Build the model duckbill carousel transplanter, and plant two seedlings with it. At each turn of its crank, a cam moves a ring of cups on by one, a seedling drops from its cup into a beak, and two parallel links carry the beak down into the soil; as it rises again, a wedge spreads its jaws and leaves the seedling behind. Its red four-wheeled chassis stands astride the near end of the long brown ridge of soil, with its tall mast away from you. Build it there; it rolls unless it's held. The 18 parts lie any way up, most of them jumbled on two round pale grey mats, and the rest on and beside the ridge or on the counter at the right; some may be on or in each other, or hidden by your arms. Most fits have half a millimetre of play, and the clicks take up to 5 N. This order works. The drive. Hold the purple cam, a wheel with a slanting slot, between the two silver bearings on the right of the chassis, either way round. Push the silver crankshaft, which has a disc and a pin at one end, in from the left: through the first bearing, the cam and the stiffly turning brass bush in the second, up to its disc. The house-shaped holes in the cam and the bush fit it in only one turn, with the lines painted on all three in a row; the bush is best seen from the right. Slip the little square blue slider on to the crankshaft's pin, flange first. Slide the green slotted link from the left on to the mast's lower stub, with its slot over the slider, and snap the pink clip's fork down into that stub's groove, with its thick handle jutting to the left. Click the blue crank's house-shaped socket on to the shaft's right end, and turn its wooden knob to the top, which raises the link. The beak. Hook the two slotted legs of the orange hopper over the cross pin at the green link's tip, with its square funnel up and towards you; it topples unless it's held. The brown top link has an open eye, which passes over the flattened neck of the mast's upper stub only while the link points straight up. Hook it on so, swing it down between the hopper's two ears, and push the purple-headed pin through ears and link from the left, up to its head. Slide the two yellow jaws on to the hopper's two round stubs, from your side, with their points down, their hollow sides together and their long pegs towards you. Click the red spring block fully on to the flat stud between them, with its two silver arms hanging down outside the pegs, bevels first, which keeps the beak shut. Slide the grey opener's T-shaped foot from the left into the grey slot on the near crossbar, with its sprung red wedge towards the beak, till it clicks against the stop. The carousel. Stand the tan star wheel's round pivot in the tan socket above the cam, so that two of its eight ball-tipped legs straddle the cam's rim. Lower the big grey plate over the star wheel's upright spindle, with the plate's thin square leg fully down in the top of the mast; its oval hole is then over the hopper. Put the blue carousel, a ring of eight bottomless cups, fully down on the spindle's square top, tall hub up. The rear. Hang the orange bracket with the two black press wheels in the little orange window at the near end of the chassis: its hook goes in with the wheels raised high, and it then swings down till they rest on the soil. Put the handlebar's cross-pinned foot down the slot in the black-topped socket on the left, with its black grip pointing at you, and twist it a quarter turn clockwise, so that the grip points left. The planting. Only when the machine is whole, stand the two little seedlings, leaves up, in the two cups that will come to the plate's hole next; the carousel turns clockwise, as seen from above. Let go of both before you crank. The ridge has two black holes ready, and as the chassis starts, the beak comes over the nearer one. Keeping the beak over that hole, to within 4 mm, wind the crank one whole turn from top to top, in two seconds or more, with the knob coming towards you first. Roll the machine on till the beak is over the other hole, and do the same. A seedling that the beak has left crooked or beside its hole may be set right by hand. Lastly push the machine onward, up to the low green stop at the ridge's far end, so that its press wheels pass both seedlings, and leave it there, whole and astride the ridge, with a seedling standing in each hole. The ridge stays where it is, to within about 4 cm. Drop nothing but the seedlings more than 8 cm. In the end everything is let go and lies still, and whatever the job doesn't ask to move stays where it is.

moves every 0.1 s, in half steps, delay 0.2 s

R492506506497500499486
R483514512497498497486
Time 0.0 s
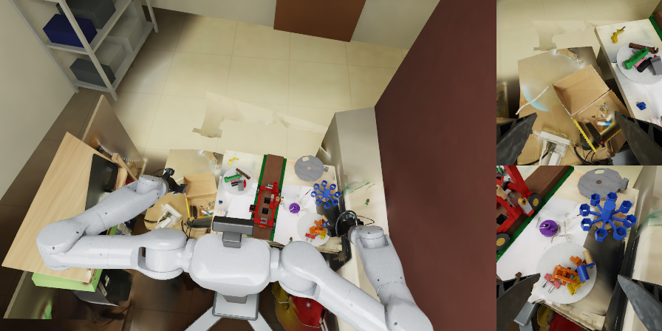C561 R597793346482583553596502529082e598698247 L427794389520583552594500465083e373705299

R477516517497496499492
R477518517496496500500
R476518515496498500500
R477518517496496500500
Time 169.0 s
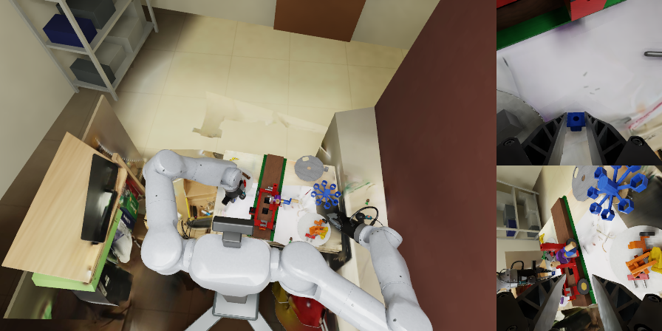C561 R588784349451567557555574461027e600701248 L488834385508599494447499415018e431717367

L503502501
L503506501
L502508499
L502508499
L500506500
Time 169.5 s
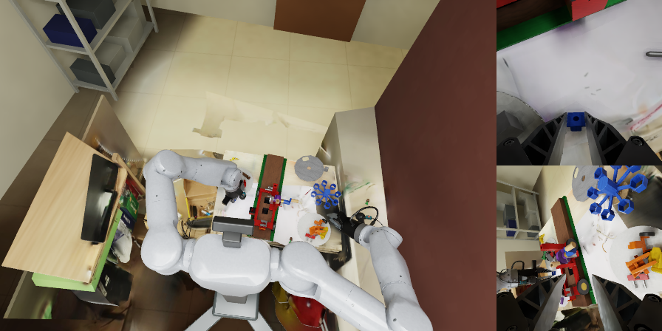C561 R589784349452567557555574461027e600701248 L489835385508599494446499416018e431717367

hold
L500500500
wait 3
L500500500500500500514
L500500500500500500513
L500500500500500500510
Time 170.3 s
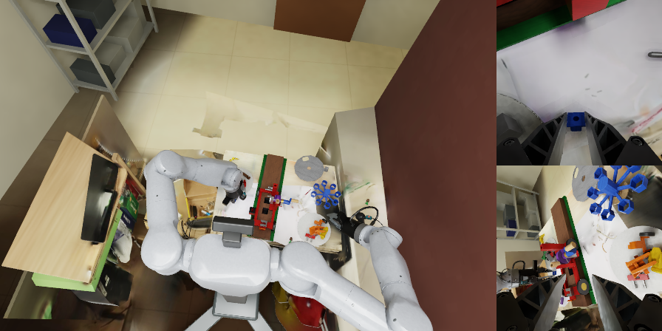C561 R589784349452567557555574461027e600701248 L489835385508599494446499416019e432718367

hold
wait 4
L483484512
L466468522
L459462527497498493500
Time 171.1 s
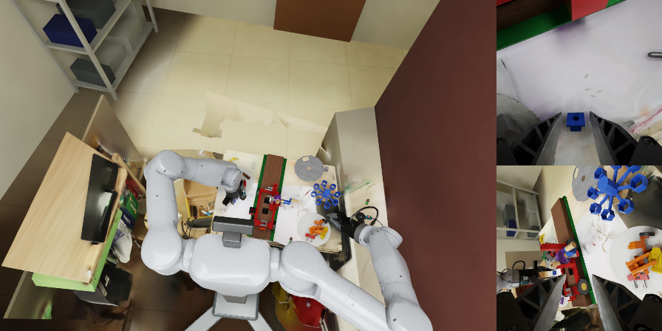C561 R589784349452567557555574461027e600701248 L488835385508599494446499416029e431717367

L462464523491500484500
L474480516486498478500
L485494511482496471500
L493502503479498468500
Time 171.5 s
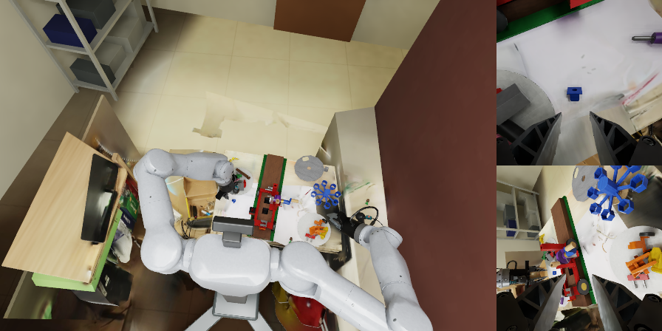C561 R589784349452567557555574461027e600701248 L482829389516598489445499416029e424714365

L491504504480498470500
L494502505480496470500
L495504504479496468500
L494504505479496468500
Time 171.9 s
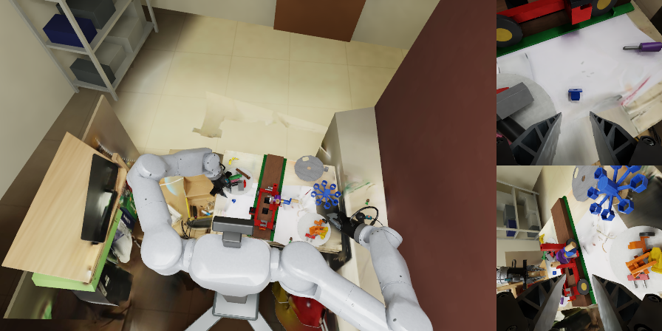C561 R589784349452567557555574461027e600701248 L482828389538589475445500417029e418720363

L493506503480498470500
L494506505480498470500
L497506503480498470500
L497508503490498483500
